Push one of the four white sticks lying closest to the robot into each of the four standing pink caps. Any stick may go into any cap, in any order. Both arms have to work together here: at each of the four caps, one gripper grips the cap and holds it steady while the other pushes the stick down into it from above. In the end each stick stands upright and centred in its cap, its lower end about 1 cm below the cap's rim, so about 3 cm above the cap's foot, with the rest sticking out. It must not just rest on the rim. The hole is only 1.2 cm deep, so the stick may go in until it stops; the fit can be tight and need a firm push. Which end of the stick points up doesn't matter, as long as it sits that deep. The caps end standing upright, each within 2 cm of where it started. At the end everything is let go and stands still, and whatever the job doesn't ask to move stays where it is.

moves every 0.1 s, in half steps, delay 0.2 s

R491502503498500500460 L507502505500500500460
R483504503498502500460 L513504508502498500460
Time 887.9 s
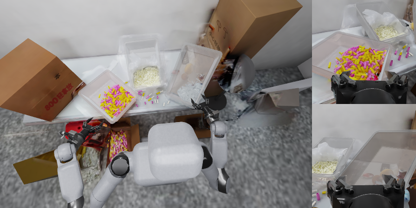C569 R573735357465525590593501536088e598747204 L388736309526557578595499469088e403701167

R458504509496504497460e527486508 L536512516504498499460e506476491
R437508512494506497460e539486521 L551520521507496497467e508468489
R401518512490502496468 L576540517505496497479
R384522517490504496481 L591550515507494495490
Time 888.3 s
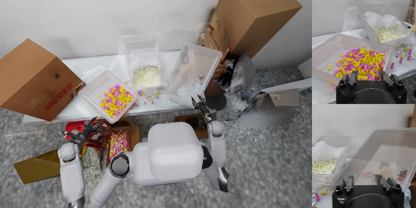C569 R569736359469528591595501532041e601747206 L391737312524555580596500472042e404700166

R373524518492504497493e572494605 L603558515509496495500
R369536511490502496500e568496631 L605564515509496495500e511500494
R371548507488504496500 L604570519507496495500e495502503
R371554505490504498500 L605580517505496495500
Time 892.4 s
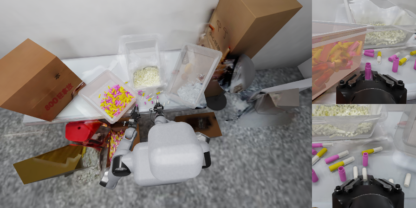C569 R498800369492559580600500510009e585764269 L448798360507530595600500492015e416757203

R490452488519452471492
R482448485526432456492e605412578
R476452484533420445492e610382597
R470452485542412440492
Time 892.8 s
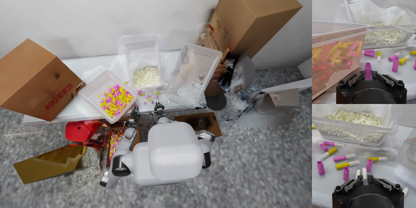C569 R497793367480554582592482534009e596756274 L448798360507530595600500492015e416757203

R464466482547414439492
R462472484549418439492
R454476482550422441492
R453478488552426442492
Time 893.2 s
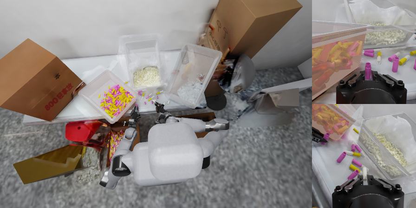C569 R489785363451544575541435564009e613732292 L448798360507530595600500492015e416757203

R447484487552430442492
R443484491552434444492
R439486490550436441492
R438488494550438439492e440424571
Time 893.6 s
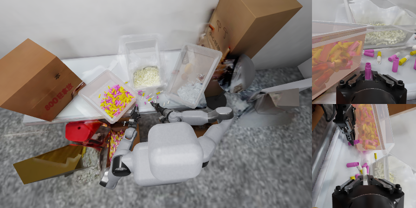C569 R479781359432544559476411539009e612712307 L448798360507530595600500492015e416757203

R436488498548438441492e426426567
R436494498544440440492
R437494502544438440492
R437494502544436440492
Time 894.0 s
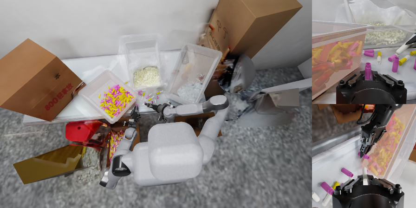C569 R465780356430557543433427487009e598695322 L448798360507530595600500492015e416757203

R446500509544432442492
R447502512541428446492e391430523
R462506520538434456492e419456511
R469504517532438467492
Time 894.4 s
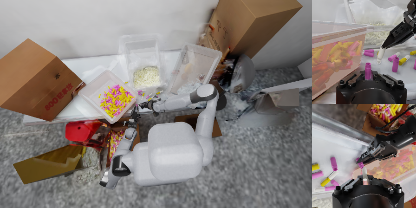C569 R453781355439574530431470434009e575676332 L448798360507530595600500492015e416757203

R483504515522456479492
R491502515514472488492
R499504508507488495492e502512502
Re510518502
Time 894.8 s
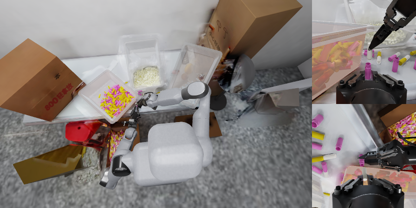C569 R447782357445581522459497409009e562669333 L448798360507530595600500492015e416757203

hold
hold
hold
hold
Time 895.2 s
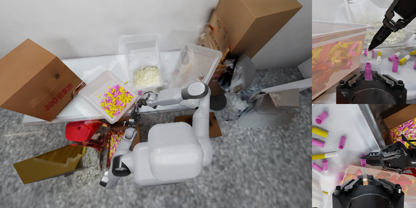C569 R447782357446581522462500408009e562670333 L448798360507530595600500492015e416757203

R498508502
R497518504
R500520502
R500516500e513536504
R498514500e518542503
R498516500
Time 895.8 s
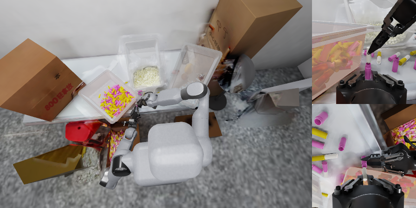C569 R447785358446581523462500408009e562672334 L448798360507530595600500492015e416757203

R500516502
R500516500
R500510500e508522501
R500504500e510518500
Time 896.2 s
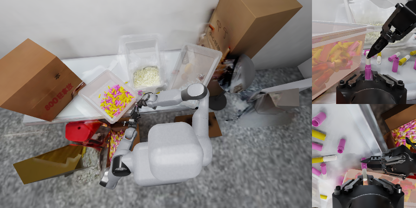C569 R447788358446581523462500408009e564678334 L448798360507530595600500492015e416757203

hold
hold
hold
R502502500500500500514 L502500498500500500514
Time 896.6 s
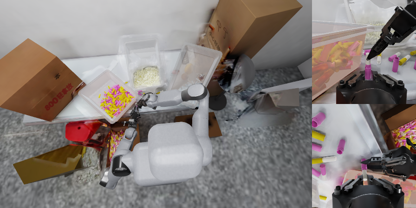C569 R447788358446581522462500408009e564680334 L448798360507530595600500492015e416757203

R502502500500500500510 L500500498500500500514
R504496499500500500508 L501500492500500500512
R506488499e521510497 L500498488
R515478494497506506500e543516495 L500496476
R522472489492512513500 L499492467
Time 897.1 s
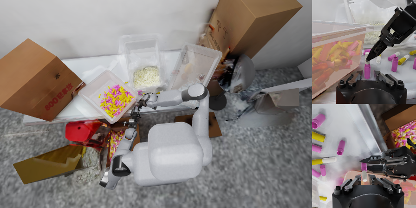C569 R447788358446581522462500408018e566681334 L448798359508530595600500492027e416757202

R537468484482530525500 L506490463
R545466483474544534500 L512488463
R557478475461556542500 L521486473
R555480473455562549500 L528488480
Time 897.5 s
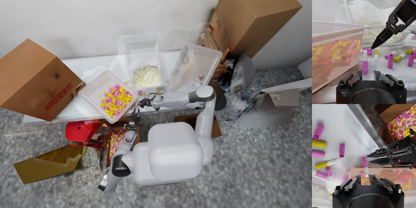C569 R453782357439575526448486416018e580685331 L449797353507530595600500492027e416754198

R561490476451564551500 L534488491
R561494474449562550500e602582420 L537490498
R560500479449562550500e592580412 L539488508
R560506479447562552500 L538488514
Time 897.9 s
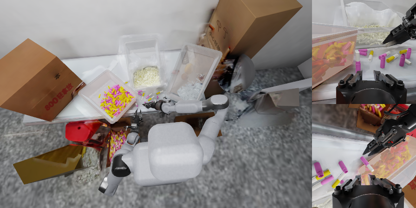C569 R466779355429561534430443457018e602698319 L455795349507531595600500492027e418754195

R557510485445564552500 L535492520
R557514489445566552500 L535496524
R550518492447568552500 L528502527
R550524494447572552500 L524506526
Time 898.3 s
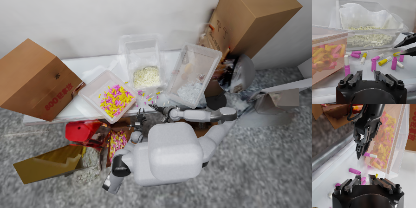C569 R478780353427549548452414516018e617713302 L463793352508530595600500492027e423757198

R543526499449574554500e503598409 L515508523
R538528504450578557500e486612400 L511510520
R531532509451580561500 L504508515
R524532514457580564500 L501508508
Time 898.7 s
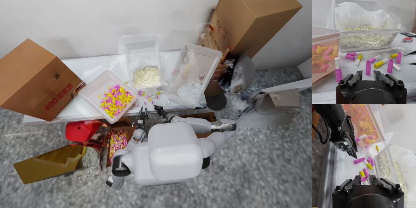C569 R489785353440544567509421561018e619730285 L467794357508530595600500492027e426761202

R522536524463582567500 L499504504
R516538527466582569500 Le487498508
R509536530475572565500 Le485498508
R505532529482560558500
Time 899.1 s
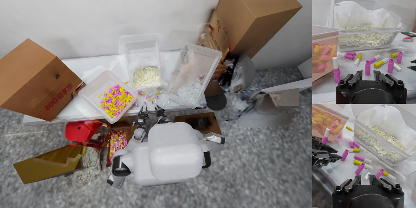C569 R493791357464543583575461553018e605753264 L467795358507530595600500492027e427762204

R506526523490540539500
R504516515496524524500
R505508509498512510500
R502504502
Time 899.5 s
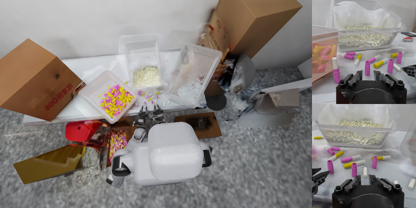C569 R493796362480542588597497523018e587766250 L468795358507530595600500492027e425762205

R504500503
hold
hold
R498506514 L500504512
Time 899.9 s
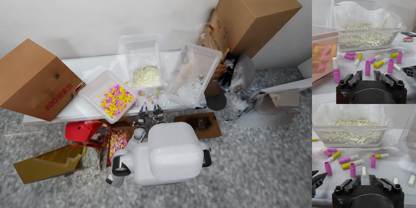C569 R494796363482542589598500520018e584767249 L467795358507530595600500492027e425762205

R494512523 L502510525
R493514531 L505512531
R495516532 L507512532
R496512524 L504508523
R497506516 L504504515
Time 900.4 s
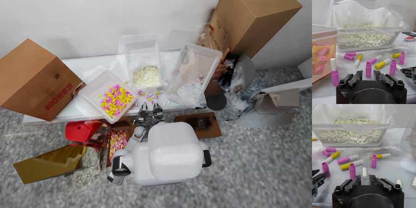C569 R493799367482543589598500520018e583768252 L467797363507530595600500493027e426764209

R497502508500500500482 L503504505500502500473e488500512
R499500504500502500482 L504502503500502500473e484498510
R500500502500500500490 L500502500500500502483
R500498502500500500492e508496511 L502502500500500500487
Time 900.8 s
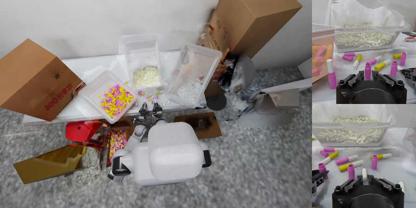C569 R492800370482543589598500520010e581768253 L468797366508530595600500492016e426765212

R502498502500500500492e508496511 L502502500500500500487
R500498500502500500492 L502502500498500500487
hold
hold
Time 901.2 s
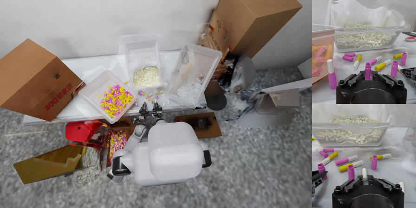C569 R492800370483542589598500519009e582768255 L468797366507530595600500492014e425765212

hold
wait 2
R500494500
R500490498
R499474492503488492492
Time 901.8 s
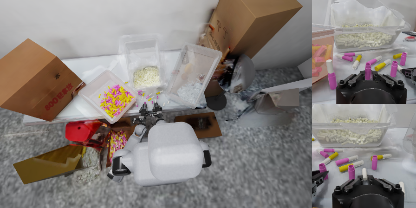C569 R492800370482542589598500519009e583767255 L468797366507530595600500492014e425765213

R502464488505480485492
R500450490511460467492
R490444488516442452492
R493446491526432437492
